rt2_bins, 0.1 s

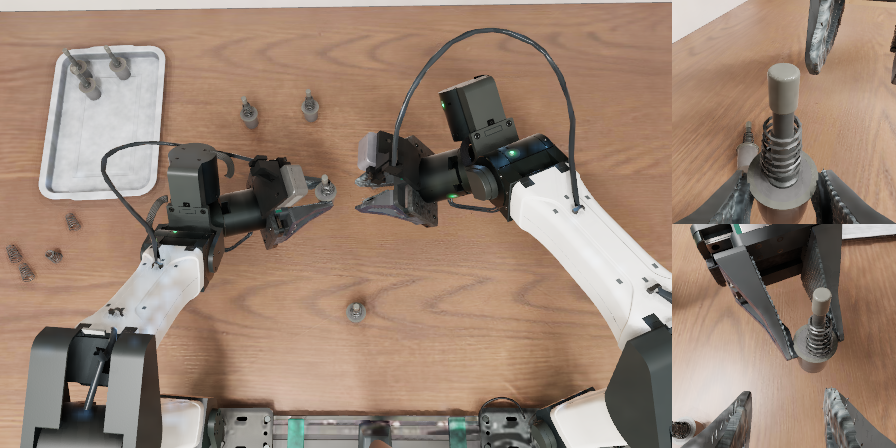R 304 15 192, 1 82 -58, 100 -5 -4, 36. L 320 80 152, 32 -90 -30, -94 -33 -2, 26. Camera 28 39 888, 32 2 -95, 0 -100 -2

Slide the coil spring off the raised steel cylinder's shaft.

0 128 128 128 128 128 128 160 129 129 128 128 128 129 255
